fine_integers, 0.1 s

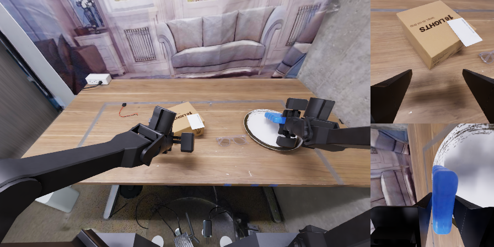R 447 -380 98, 84 -15 -53, -52 9 -85, 22. L 346 78 100, 67 -20 -71, -17 -98 11, 86. Camera 8 23 542, 69 1 -73, 0 -100 -1
44707,-37975,9777,-14831,17645,-9817,2246,34580,7847,9959,27565,-1790,11047,8561

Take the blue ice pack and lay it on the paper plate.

44705,-37975,9780,-14834,17651,-9811,0,35026,8987,7705,27135,-2667,11904,8597
